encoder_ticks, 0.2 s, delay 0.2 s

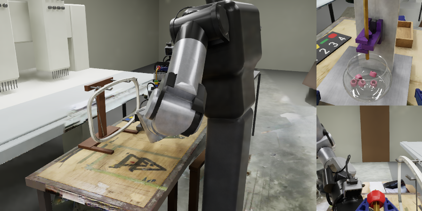R joints -47 -68 65 -85 -2 -77 -33, 298 -81 278, -17 97 19, 98 18 0, 16. L joints 8 50 -39 -118 -44 -14 26, 254 23 92, 47 -86 -21, -88 -48 0, 95. Camera -344 993 497, 49 -82 -30, -86 -52 0
1511,1276,2791,1079,2024,1176,1668,16,2140,2616,1602,710,1544,1887,2342,95

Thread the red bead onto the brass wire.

1435,1169,2805,948,2093,1302,1761,13,2140,2616,1602,710,1544,1887,2342,96
